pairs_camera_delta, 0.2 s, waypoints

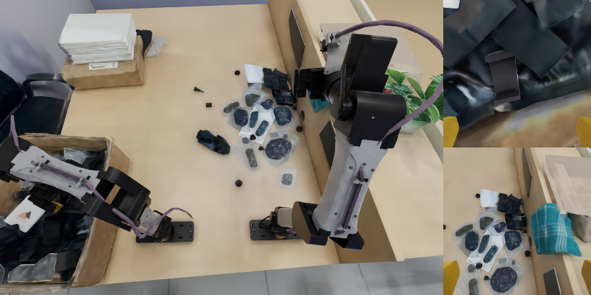R 242 -170 552, 10 -49 87, 99 -3 -13, 94. L -452 126 689, -9 44 89, 41 -80 44, 89. Camera 881, 1 -47 -88

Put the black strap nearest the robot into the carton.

R: position x=+0 y=+1 z=+0 rotation rx=+0.1 ry=-0.2 rz=+0.0 grip=+1 | L: position x=+103 y=-96 z=+21 rotation rx=-0.2 ry=+19.8 rz=+49.4 grip=+1
